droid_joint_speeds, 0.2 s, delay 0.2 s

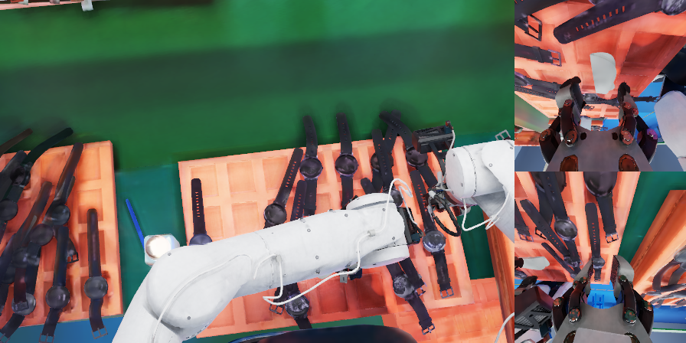R joints -25 -29 17 -95 -13 28 79, 389 -329 90, -1 0 -100, 10 -99 0, 32. L joints 9 -111 17 -55 9 -4 -76, 317 -131 67, -1 9 -100, -99 -13 0, 61. Camera 191 37 1280, 24 -2 -97, -10 -99 0

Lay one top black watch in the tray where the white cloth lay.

[0.00, 0.00, 0.00, 0.00, 0.00, 0.00, 0.00, 0.73, -0.01, -0.08, 0.15, 0.09, -0.13, -0.02, 0.07, 0.48]
